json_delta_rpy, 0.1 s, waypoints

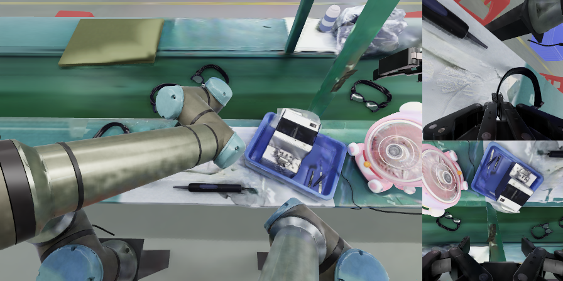R 373 -371 423, 48 -1 -88, 1 100 0, 87. L 347 164 80, -24 56 -79, -31 73 61, 4. Camera 53 2 741, 46 1 -89, 1 -100 -1

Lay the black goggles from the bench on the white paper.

{"left": {"position": {"x": 5.1, "y": -9.9, "z": 5.0}, "rotation": {"roll": 0.3, "pitch": -0.3, "yaw": -0.7}, "grip": 0.00}}
